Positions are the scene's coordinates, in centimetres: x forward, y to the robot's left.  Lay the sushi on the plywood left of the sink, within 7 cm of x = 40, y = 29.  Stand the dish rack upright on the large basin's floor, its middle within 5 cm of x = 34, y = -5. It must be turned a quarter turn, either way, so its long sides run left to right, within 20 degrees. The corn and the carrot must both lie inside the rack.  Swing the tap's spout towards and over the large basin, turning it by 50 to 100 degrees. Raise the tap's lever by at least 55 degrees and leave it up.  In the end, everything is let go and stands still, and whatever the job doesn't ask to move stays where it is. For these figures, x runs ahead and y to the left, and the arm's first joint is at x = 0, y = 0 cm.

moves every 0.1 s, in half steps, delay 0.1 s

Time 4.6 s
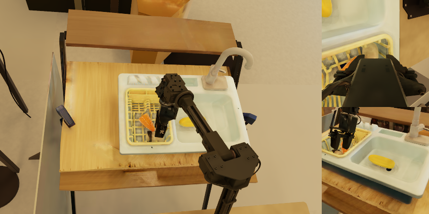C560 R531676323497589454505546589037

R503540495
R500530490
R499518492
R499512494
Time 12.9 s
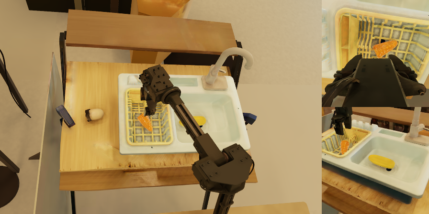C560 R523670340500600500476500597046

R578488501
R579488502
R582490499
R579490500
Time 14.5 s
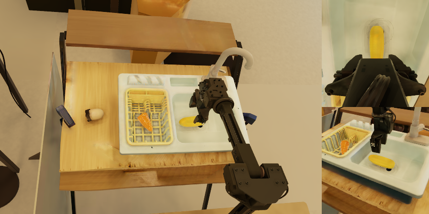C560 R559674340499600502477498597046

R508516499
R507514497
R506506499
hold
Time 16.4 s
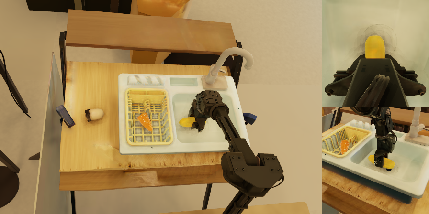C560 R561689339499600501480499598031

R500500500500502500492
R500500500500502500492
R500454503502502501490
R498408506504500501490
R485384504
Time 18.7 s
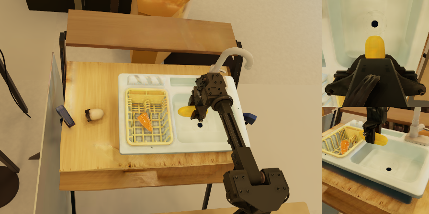C560 R554667336500600499483501599031

R437502468491498496490
R436504472491498496490
R432506471491500496490
R431506473491500496490
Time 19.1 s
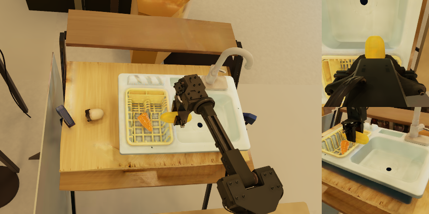C560 R541667330503600492485508599031

R429510472488500496490
R430514470488500496490
R441518473491498496490
R464538482494498498490
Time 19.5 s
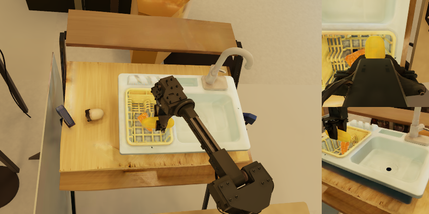C560 R529667325505599487487513598031

R484554491
R495558494
R497544493495500497490
R499536494
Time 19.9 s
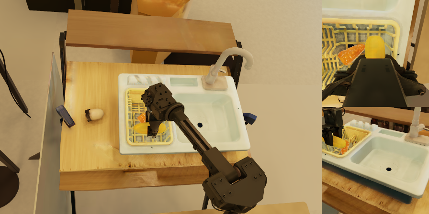C560 R525673323505599486486514598031

R498536496
R501536496
R502530497
R502528497
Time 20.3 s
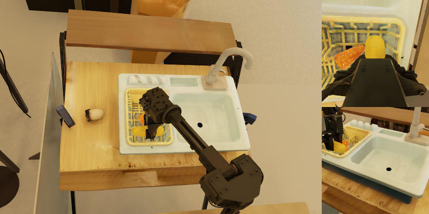C560 R525678323505599486486515598031

R502528497
R502528497
R502526497
R502520497
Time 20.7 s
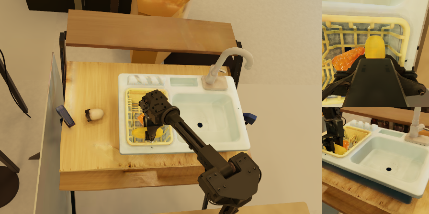C560 R525681323506599486486514598031

R502516497496502499514
R501512498498502499508
R501512498
R502512497
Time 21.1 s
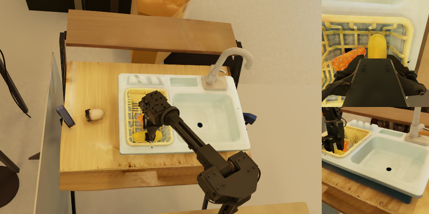C560 R525682323505599487486514598039

R503512495
R502510497
R501506498
R501504498
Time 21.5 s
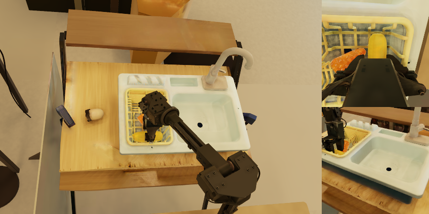C560 R525682323505599486486514598038

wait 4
R498462506500494503500
R495422514502488504500
R498426523504478505500
R501448530506470509500
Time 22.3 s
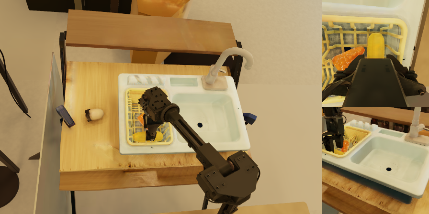C560 R525678324507598483482518597038

R502468528506468509500
R500482527504464508500
R501484526504464508500
R501484526505464506500
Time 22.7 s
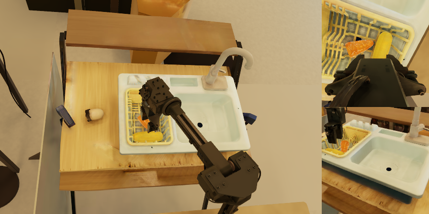C560 R524672328504599486457514589038

R501488526505464506500
R501488526507464507500
R503486527507464507500
R502484528507466507500
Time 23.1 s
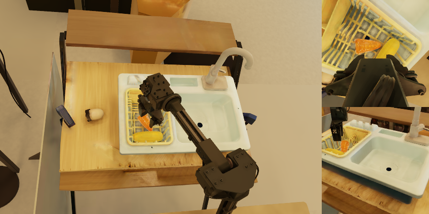C560 R524672331503599488434511574038

R502486531508466506500
R501488530508464506500
R502490528508464506500
R502490528508464506500
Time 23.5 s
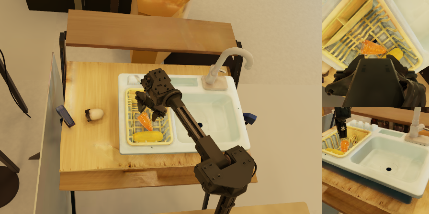C560 R524671336502600491416507554038

R502490528508464506500
R502490528508464506500
R502494528508464503500
R502494528509464504500
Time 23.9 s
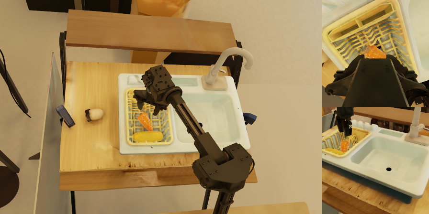C560 R523671340501600494404503529038

R500498527509466504500
R500498524508472503500
R501498523506478502500
R502500521506480502500
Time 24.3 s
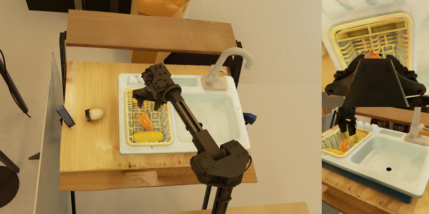C560 R523673343500600496400500507038

R502500521508478503500
R502498518508478503500
R500496517506484502500
R502492514506492502500
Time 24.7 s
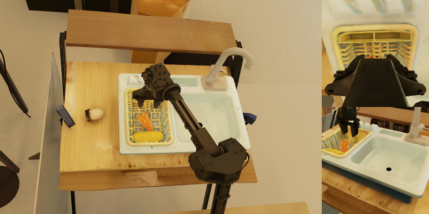C560 R523675345499600498400499492038

R502488511506498502500
R503488510
R501488508
R501488508
R501488508
R503490507
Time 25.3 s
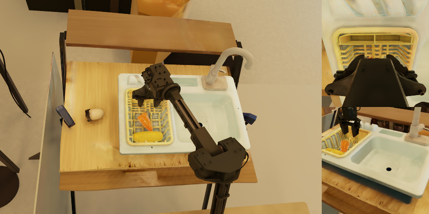C560 R523675346499600498400499491038

R501492506
R500496503
hold
hold
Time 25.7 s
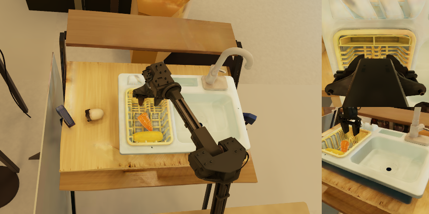C560 R523675347499600500400499490038

hold
R502522497498498499500
R505544493
R504546491
R504542491494500498500
R503530495
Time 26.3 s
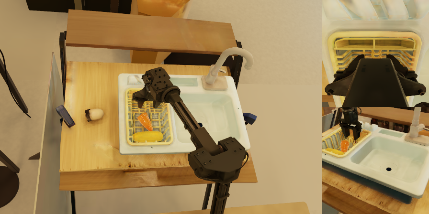C560 R523679347498600502401498490038

R502520497
R501512496498500499462
R501510496498500499462
R501508496497500498477
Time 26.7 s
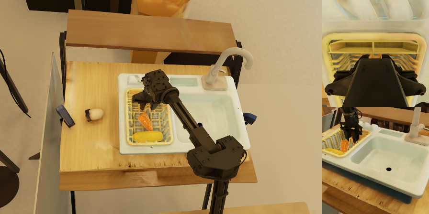C560 R523682347499600501401499489021

R502508494496500499483
R502508494496500499483
R501508496498500499483
R500486497
R500462500502500501490
R499440502
R497426498
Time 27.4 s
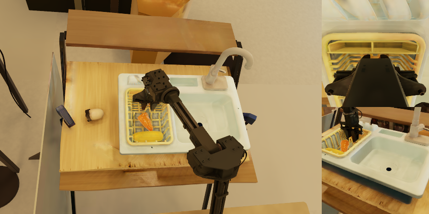C560 R524681347499600500401499489018

R497416498
R495410497
R497440498
R497468500
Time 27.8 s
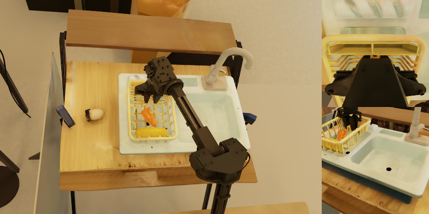C560 R524668347500600498401500490018

R497484500
R497486500
R497484500
R498488499
R498492499
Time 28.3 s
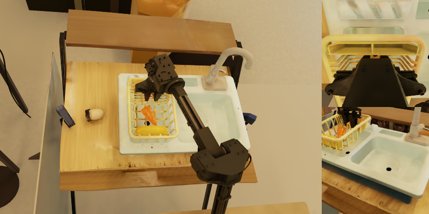C560 R524666347500600499401500490018

hold
hold
hold
R520502499500516500490
R541506497500534500490
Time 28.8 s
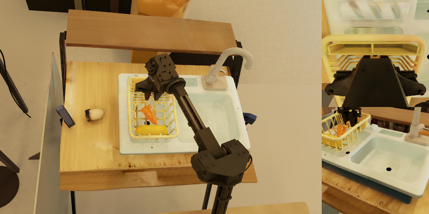C560 R524666347500600500400500491018

R548504495500538500490
R554504497500538500490
R554502497500540500490
R551500497502538501490
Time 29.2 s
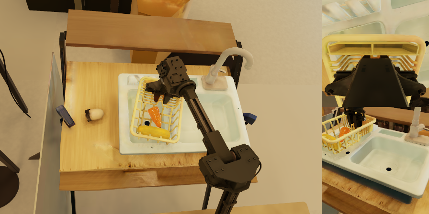C560 R532666345500600499401500515018

R551500497502540501490
R552502495500540500490
R552502495500538500490
R552502495502538501490
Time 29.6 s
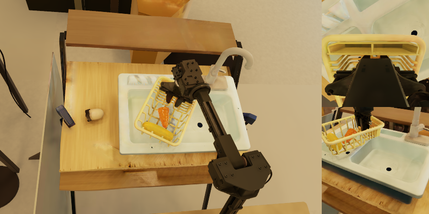C560 R542666344500600499409500541018

R552502495502540501490
R552500495500540500490
R552502495500540500490
R550504496500538500490
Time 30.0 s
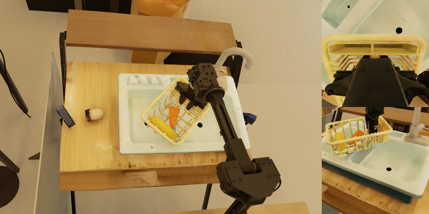C560 R551665343499600500423500564018

R551502497502538501490
R552502495502540501490
R552502495502540501490
R552502495500540500490
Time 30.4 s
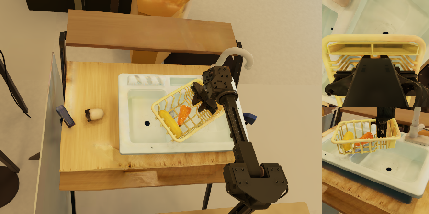C560 R561665342499600500442499582018

R551502494500540500490
R551504494499538502490
R551504494500538503490
R552504493500540500490
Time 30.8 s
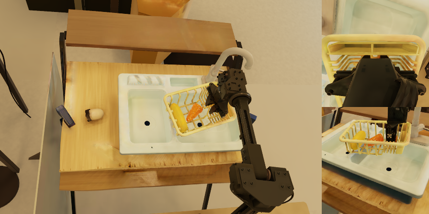C560 R570665341499600501466499594018

R549526493499538502490
R545550495497534500490
R528560495497520500490
R511562495496508502490
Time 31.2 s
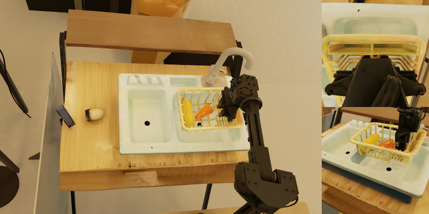C560 R578668340500600503489497599018

R502558494
R501538496
R501532498
R500532500
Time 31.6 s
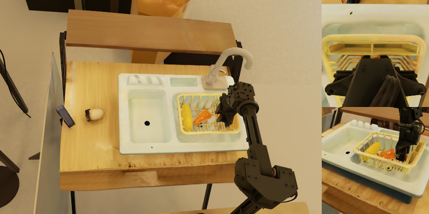C560 R579676340500600502490498599018

R500534497
R500530497
R501528498
R502528497
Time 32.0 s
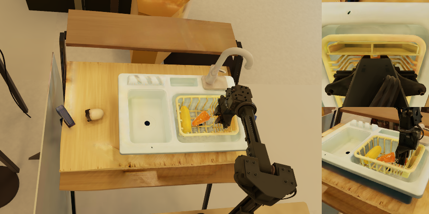C560 R579680340500600502490498599018

R501528496
R501526496
R500520497497502500517
R501514498497502500517
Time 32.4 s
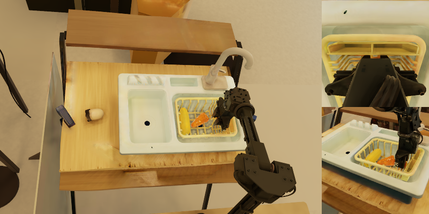C560 R579682340499600502490498599019

R501512498497502500514
R501512498
R500512497
R500512497
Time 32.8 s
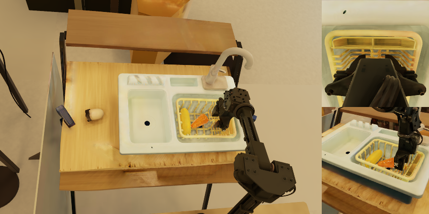C560 R579683340499600502490498599034

R501510498
R501506498
R500504497
hold
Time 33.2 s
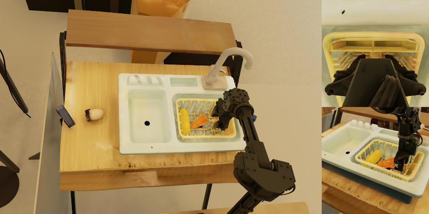C560 R579684340499600501490499600034

hold
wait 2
R500458503508496503500
R501416506514492505500
R514402518521488508466
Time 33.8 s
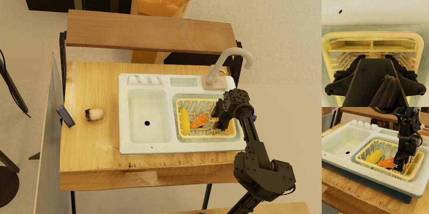C560 R579682339498600501491499600034

R530396534534484512466
R542424537531486515480
R552446541530488514500
R556450542531486512500
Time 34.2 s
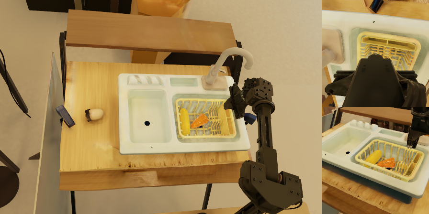C560 R584666346487597520480478595000

R556450542531486512500
R554454541529488511500
R556454542532488510500
R554452541533486509500
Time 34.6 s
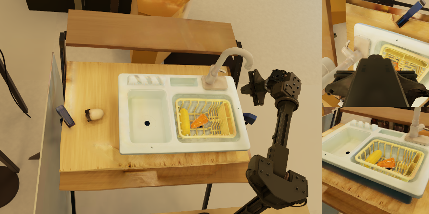C560 R593655355476589540473455585000

R554454541531488508500
R538462547533490506500
R521472547531490505500
R506482533520492502500
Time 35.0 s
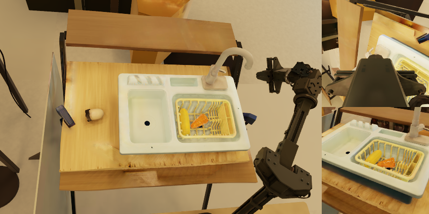C560 R601647364467576556470435570000

R493488527516494502500
R485492524514494500500
R481492523512492501500
R482492519510494500500
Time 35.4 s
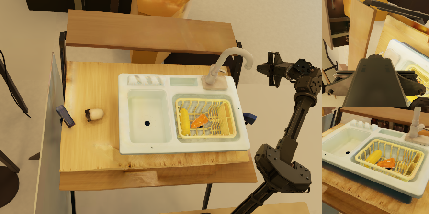C560 R601645369464569562470428562000

R483494517508494499500
R482492514508494499500
R482494514508494499500
R485492514510494500500
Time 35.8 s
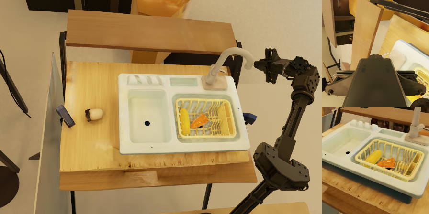C560 R599645371462566565469425558000

R485494514507494500500
R489496509504496498500
R491494506
R493494503
